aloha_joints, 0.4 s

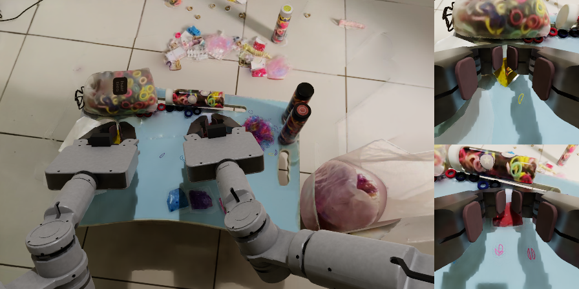R joints 138 -97 -34 39 7 -40 -67, 690 -73 21, 71 8 -70, 11 -99 0, 22. L joints -94 -98 140 -56 52 44 -82, 673 159 22, 71 -3 -70, -4 -100 1, 20. Torso joints 29. Base. Camera 276 -34 884, 37 -6 -93, -4 -100 5
[-1.647, -1.713, 2.446, -0.983, 0.914, 0.763, -1.432, 0.20, 2.417, -1.695, -0.598, 0.686, 0.115, -0.692, -1.172, 0.22, 0.029, 0.000, 0.000, 0.000]

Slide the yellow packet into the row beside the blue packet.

[-1.656, -1.705, 2.466, -0.961, 0.922, 0.761, -1.462, 0.20, 2.426, -1.670, -0.601, 0.758, 0.063, -0.672, -1.186, 0.22, 0.029, 0.000, 0.000, 0.000]
